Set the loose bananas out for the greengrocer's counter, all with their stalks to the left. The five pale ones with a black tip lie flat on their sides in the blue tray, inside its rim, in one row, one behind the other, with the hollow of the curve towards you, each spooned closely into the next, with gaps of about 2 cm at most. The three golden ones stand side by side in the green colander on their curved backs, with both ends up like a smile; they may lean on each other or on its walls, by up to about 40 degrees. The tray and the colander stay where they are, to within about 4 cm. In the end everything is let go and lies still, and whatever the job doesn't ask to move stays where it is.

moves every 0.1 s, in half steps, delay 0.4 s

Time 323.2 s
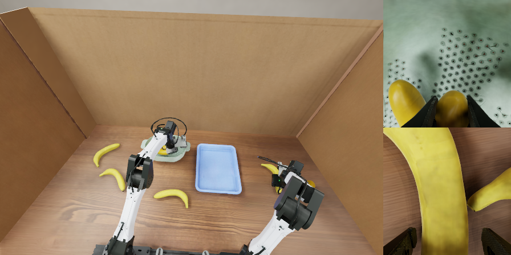C547 R635722350526591533595483473038 L478714401519595524520520404027

R498500502500500500469
R496484502 L500496498
R496468502502496500490 L500490498
R485444509502490500490 L500474496
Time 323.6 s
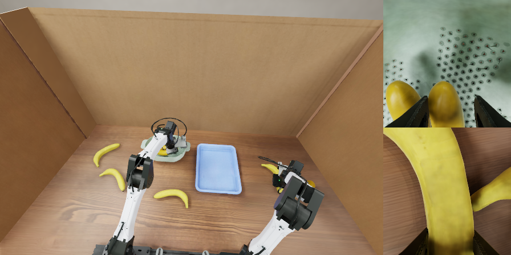C547 R635722350526591533595483473032 L478714401519595524520520404041

R477420516504484498490 L500458494
R460408531508474495490 L502446500
R447402546512466493490 L502440502
R457420539512472495490 L502454504
R451440538510470497490 L504450498506500498500
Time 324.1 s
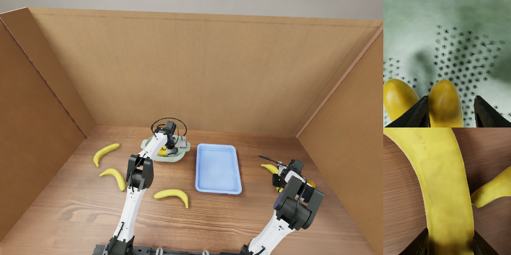C547 R633720350523593529596485475032 L478713399519596522520518404041

R445452536508468497490 L503444490
R431454543508464497490 L504428478504500498517
R423450550508460497490 L508408475508500497517
R423448550510460499490 L511394463510500497508
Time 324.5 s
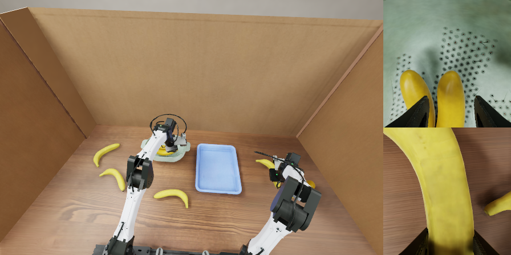C547 R626712356520592534598483487032 L478708399519596522520519404041

R427450550510460499490 L512390451510500497500
R425454548508460499490 L511406433504498500500
R423456548508460499490 L516430421500498502500
R421464546508460501490 L517452408496500504500
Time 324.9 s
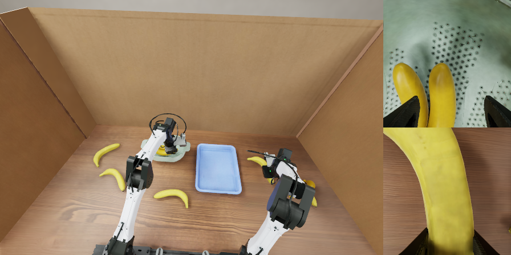C547 R615711362514592536599483505032 L477703396519596520520517403057

R421472544506460502490 L515462407494500504500
R423478540504462504490 L511466409496500504500
R425486540502462504490 L507470411498498504500
R425494538500462504490 L505478411498498504500
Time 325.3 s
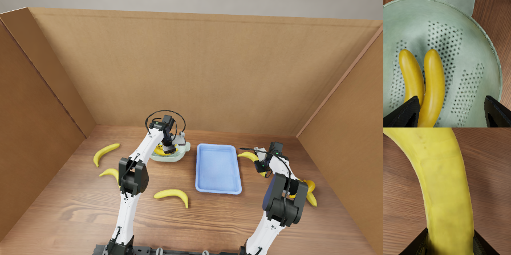C547 R604706370508591540596482523032 L477693386518597519520516403058

R425496538500462504490 L503484412496498504500
R423496538500460504490 L499492412496498504500
R423494538500460504490 L495496410496498506500
R423494538502460504490 L493500410496500506500
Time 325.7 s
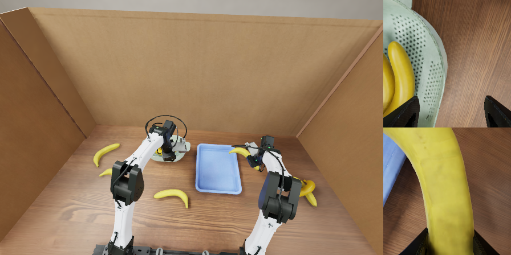C547 R592703378500591542590481539032 L477692372515598514519511402058

R423492538502460504490 L493502412496500506500
R419494538500460504490 L489508413498500506500
R417494538500458504490 L487514411496498506500
R422496536502460504490 L488514417496498506500
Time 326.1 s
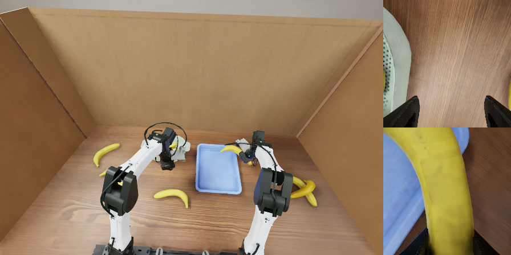C547 R581702385493591542582482555032 L475694358512599509519507402058

R428502531502464504490 L489518427
R438508527502468504490 L491520436500500504500
R445510522500472504490 L492520442
R455510515498474506490 L494516452500500504500
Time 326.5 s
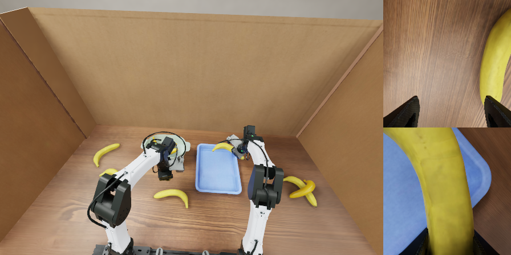C547 R569701392485591539570482569032 L473698345508600504518503402058

R461508513500478506490 L495512458
R471504508500482506490 L496506468
R476508502500486504490 L498504474
R478512500498488504490 L501506480502500502500
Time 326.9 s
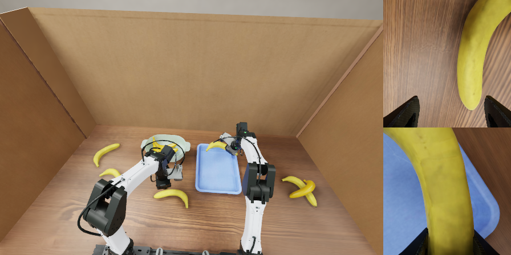C547 R561703397480591537560481578032 L471703338507600502518501402058

R480516499498490504490 L501508480
R482518501498490506490 L501510480
R484516501500490506490 L500510478
R486512501500492506490 L501508480
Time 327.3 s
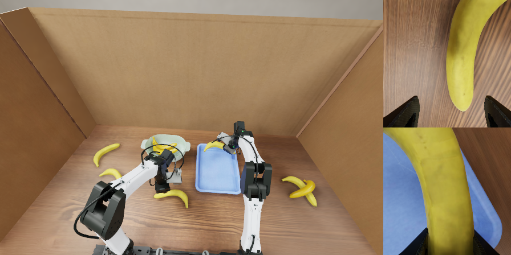C547 R558704398478590537556481580032 L470705335506600502519501402058

R486510499500492506490 L503506484
R486508497498494506490 L503502484
R488510495498494506490 L503500484
R488508495498494506490 L501498484
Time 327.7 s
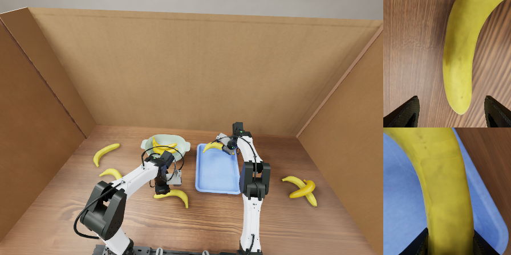C547 R557706399478591536555481581032 L470707334506600502519501402058

R488506495498494506490 L501498486
R488506495498494504490 L501498486
R490506495498494504490 L501498486
R492506495 L501496488
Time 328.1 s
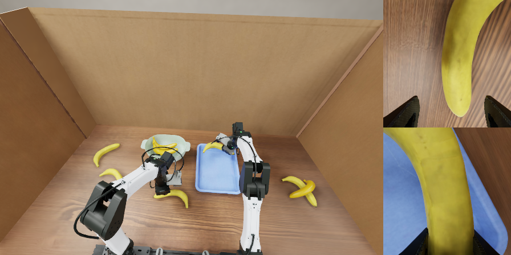C547 R557706399477590536555481582032 L470708334506600502519501402058

R496506494 L502494494
R500506496 L502496498
R500506496
R502506496
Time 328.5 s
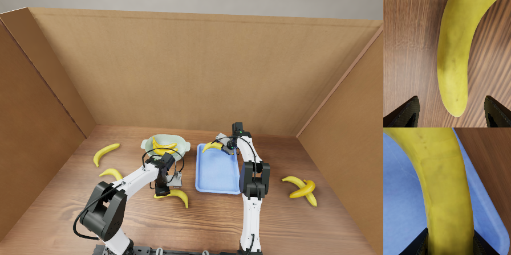C547 R556706399475590536553482583032 L470708332505600502518501402058

R502506496
R502506496
R502506496
R502506496
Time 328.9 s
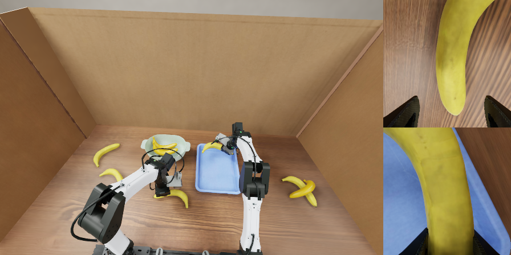C547 R555706399474590536553482583032 L470708332505600503519502402058

R502504496
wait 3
R502496502
R502496502
R502496502
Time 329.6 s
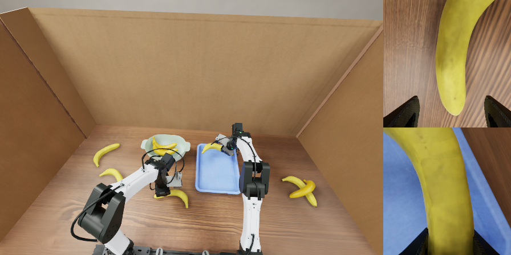C547 R555707398474590535553483583032 L470708332505600503519502402058

R502496502
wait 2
R500520500504502498490 L500522502
R500544498506502498490 L502542502
R499558486502504496490 L502558498
R499544486504504496490 L502568494492500505500
R498520494506504498490 L499568492490500507500
R498504498 L497562492492500507500
R498490504 L498548494494498504500
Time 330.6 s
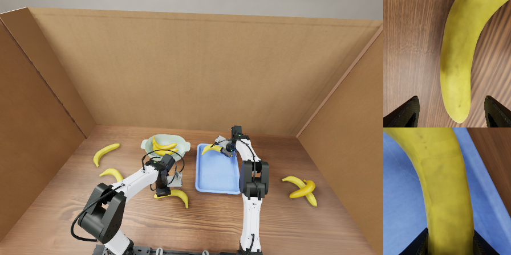C547 R556716398474590536553482583032 L471711334507600507518505402058

R499490508 L495538492494498504500
R498490506 L495528492492498505500
R498490506 L495522492492498505500
R498490506502502498519 L496518494494500504460
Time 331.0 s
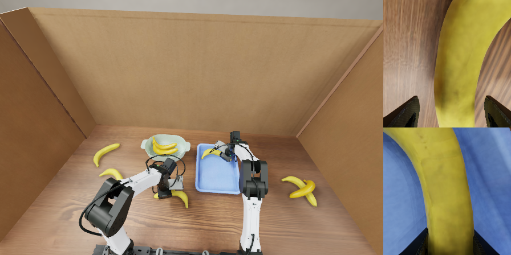C547 R556721398475589538553480583032 L472720334506600506518504402058

R498490506502502498519 L496514496494500502460
R498490506502502498516 L496514496494500502464
R498490506 L496514496494500502470
R498490506 L496512496496500502470
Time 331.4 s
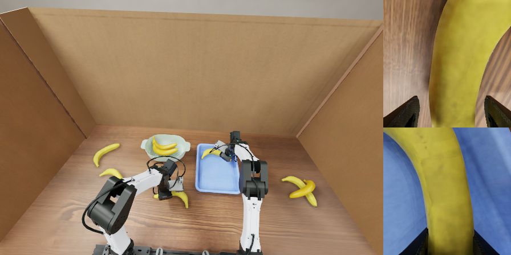C547 R556721398475589538553480583033 L472721333506600505518504402036

R500490506 L496512496496500502470
R502468506 L502478504498500498490
R506446506504502500500 L507448514499500492490
R502420506510502503500 L528418530498500476490
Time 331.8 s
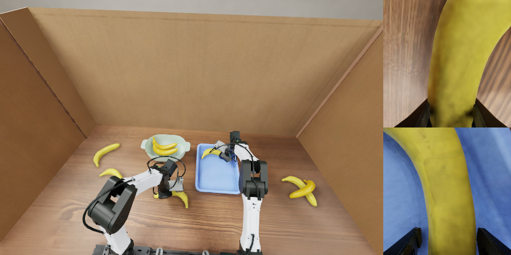C547 R555721398476589537553480582049 L472722333505600505518503402032

R500400502515500507500 L550396548499500458490
R491388491525498518500 L563394560500498444490
R482384479536494529500 L566404555498500440490
R471408458535488540509 L563422539492502444490
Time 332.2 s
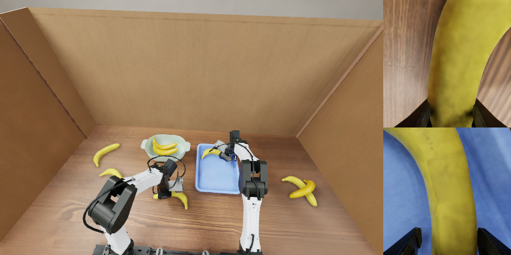C547 R555720397476590535553482582049 L471719331504600498518498402032

R472436444527486544509 L559436534490502447490
R473452438523484546500 L554442530488502449490
R469454436522482549500 L552440530490500451490
R465444434522480551500 L555436532492500450490
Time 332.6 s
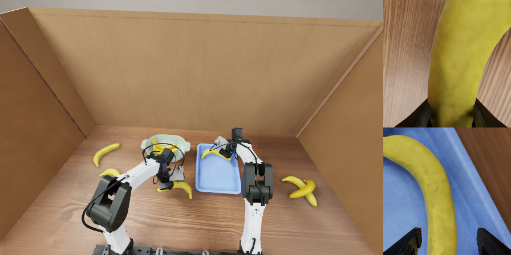C547 R552704397467580551553471580054 L479707339527596496519490402032

R463436433520478553500 L553434532492500450490
R463430429518476555500 L551430534492500450490
R462428427514474555500 L549428536492500448490
R462428421508472556500 L551424536494500448490
